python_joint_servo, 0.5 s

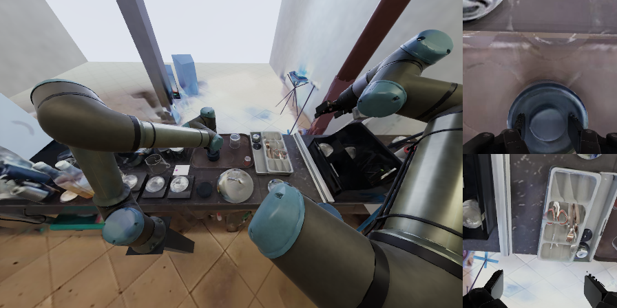R joints 46 -126 110 -95 -71 -41, 377 -443 422, 47 0 -88, -2 100 -1, 88. L joints 46 -70 108 -128 -91 -43, 490 98 64, 0 0 -100, 0 100 0, 51. Camera -115 -1 755, 64 -3 -77, -3 -100 2
right.servo_j([0.798, -2.203, 1.915, -1.661, -1.242, -0.719])
right.gripper.move(0.088)
left.servo_j([0.806, -1.227, 1.881, -2.234, -1.581, -0.755])
left.gripper.move(0.051)

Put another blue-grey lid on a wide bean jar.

left.servo_j([0.806, -1.221, 1.893, -2.255, -1.578, -0.755])
left.gripper.move(0.009)
